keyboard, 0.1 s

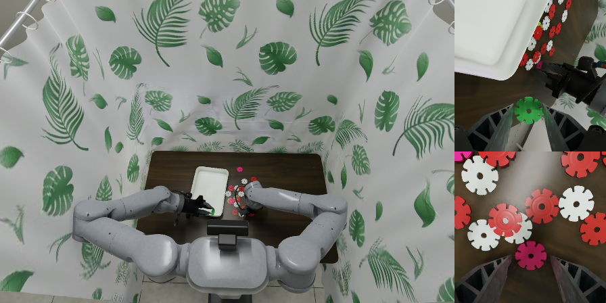R 108 1308 428, 1 100 0, 89 -1 45, 40. L -93 1203 400, 82 58 -2, 54 -76 37, 31. Camera 1320, -1 85 52, 100 1 0

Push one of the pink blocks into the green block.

R> x2 L> x6
